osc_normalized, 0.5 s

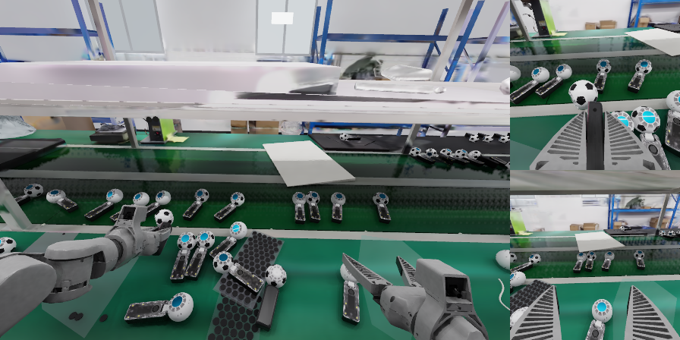R 212 -260 206, 93 -1 -38, -2 -100 -2, 119. L 373 331 118, 81 -2 -58, -4 -100 -4, 29. Base. Camera -118 23 632, 87 1 -49, 2 -100 2

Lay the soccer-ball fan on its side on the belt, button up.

[0.000, 0.000, 0.000, 0.000, 0.000, 0.000, -0.98, 0.378, 0.103, -0.042, 0.487, -0.111, -0.281, 1.00, 0.000, 0.000, 0.000]
